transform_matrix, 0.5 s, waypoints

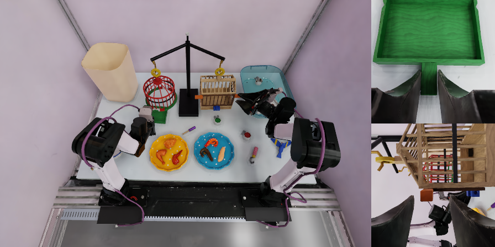R 398 -215 201, 74 67 1, 0 1 -100, 45. L 370 222 20, 89 -9 -44, -10 -100 0, 20. Camera -123 9 849, 51 3 -86, 1 -100 -3
right matrix: 0.672 0.001 0.741 0.398 -0.740 0.012 0.672 -0.215 -0.008 -1.000 0.009 0.201; gripper: 0.045
left matrix: 0.436 -0.098 0.895 0.370 -0.042 -0.995 -0.089 0.222 0.899 0.001 -0.438 0.020; gripper: 0.020

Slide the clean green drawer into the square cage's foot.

right matrix: 0.658 0.021 0.752 0.406 -0.752 -0.007 0.659 -0.218 0.019 -1.000 0.011 0.206; gripper: 0.046
left matrix: 0.474 0.024 0.880 0.331 -0.004 -1.000 0.029 0.206 0.880 -0.017 -0.474 0.064; gripper: 0.000
